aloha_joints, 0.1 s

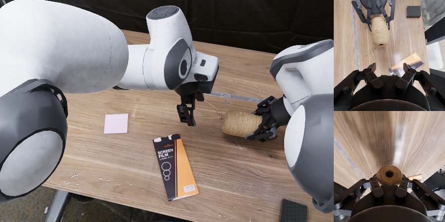R joints 4 23 -10 -122 51 130 3, 555 -207 94, 2 54 -84, -100 4 0, 62. L joints -21 17 -4 -118 -23 138 46, 533 -38 165, -4 -29 -96, -99 15 0, 85. Camera 19 -47 879, 57 10 -82, 18 -98 0
[-0.363, 0.303, -0.062, -2.068, -0.408, 2.410, 0.808, 1.00, 0.074, 0.400, -0.172, -2.132, 0.891, 2.271, 0.058, 0.73]

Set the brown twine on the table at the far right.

[-0.318, 0.247, -0.062, -2.153, -0.467, 2.426, 0.895, 1.00, 0.037, 0.448, -0.188, -2.053, 0.837, 2.187, 0.022, 0.26]
